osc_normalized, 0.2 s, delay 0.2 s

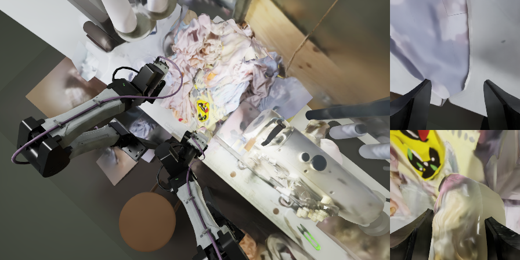R 221 34 75, 92 10 -39, 10 -99 -3, 43. L 225 332 69, 41 38 -83, 17 -93 -34, 51. Camera 150 7 806, 11 8 -99, 65 -76 1

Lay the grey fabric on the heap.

[0.001, 0.002, 0.004, 0.002, -0.006, -0.003, 1.00, -0.001, 0.000, -0.003, 0.003, 0.003, 0.005, -0.20]
